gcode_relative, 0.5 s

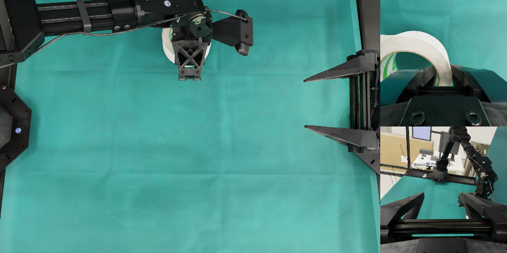R -4 -179 288, -1 100 0, 99 1 16, 65. L 161 11 62, -1 2 -100, -100 -1 1, 19. Camera -141 15 773, 20 -1 -98, 1 -100 2

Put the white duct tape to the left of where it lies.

T2 G91 G1 X2.4 Y53.6 Z0.4 A0.0 B0.1 C12.5 S0.0
